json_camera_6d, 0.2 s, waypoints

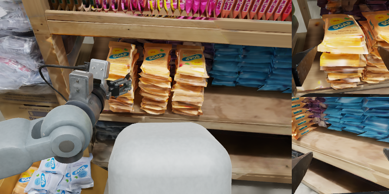R 465 89 816, -42 -51 75, 90 -31 29, 101. L -89 -70 801, 20 -46 87, 98 16 -14, 87. Camera 800, 0 -64 -77
{"right": {"position": [0.465, 0.089, 0.816], "rotation": [-0.092, -0.803, -0.589, 0.905, -0.315, 0.288], "gripper": 0.101}, "left": {"position": [-0.089, -0.070, 0.801], "rotation": [0.074, -0.874, -0.481, 0.977, 0.161, -0.142], "gripper": 0.087}}

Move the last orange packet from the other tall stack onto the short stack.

{"right": {"position": [0.465, 0.089, 0.816], "rotation": [-0.092, -0.803, -0.589, 0.905, -0.315, 0.288], "gripper": 0.101}, "left": {"position": [-0.089, -0.067, 0.796], "rotation": [0.077, -0.870, -0.486, 0.976, 0.165, -0.140], "gripper": 0.088}}
